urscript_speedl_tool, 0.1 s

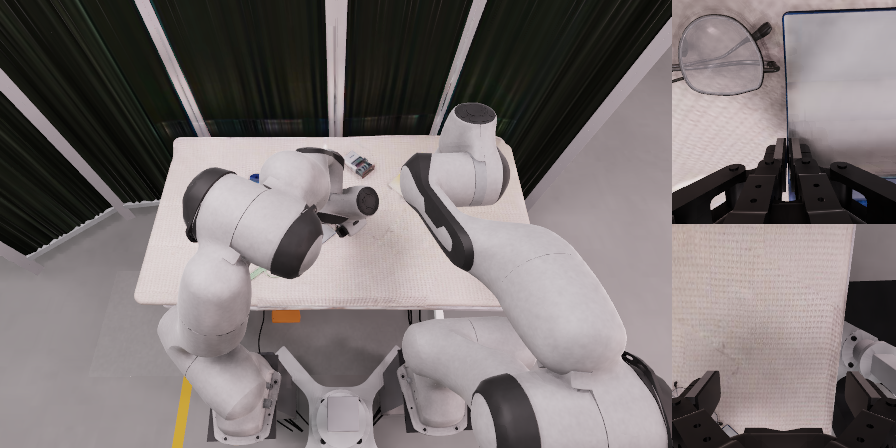R 240 826 477, 0 100 -4, 4 -4 -100, 85. L -50 1063 632, -39 82 42, -74 0 -68, 3. Camera 1122, 0 88 48, 100 0 0

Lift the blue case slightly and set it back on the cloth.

speedl(in_tool([0.000, 0.000, 0.000, 0.00, 0.00, 0.00]), a=5) # right
rq_move(0) # right
speedl(in_tool([0.000, 0.000, 0.000, 0.00, 0.00, 0.00]), a=5) # left
rq_move(255) # left
